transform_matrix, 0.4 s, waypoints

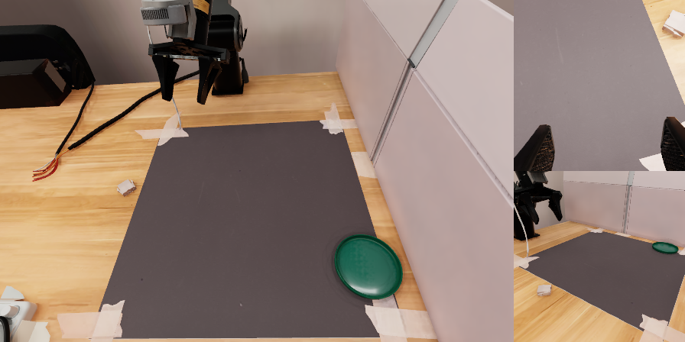R 198 -42 117, 72 -17 -67, -20 -98 3, 60. Camera 580 120 370, -62 -8 -78, -3 100 -8
matrix: 0.660 -0.204 0.723 0.198 -0.117 -0.979 -0.170 -0.042 0.742 0.027 -0.670 0.117; gripper: 0.060

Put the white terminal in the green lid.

matrix: 0.699 -0.512 0.499 0.267 -0.430 -0.859 -0.278 -0.095 0.571 -0.020 -0.821 0.103; gripper: 0.058
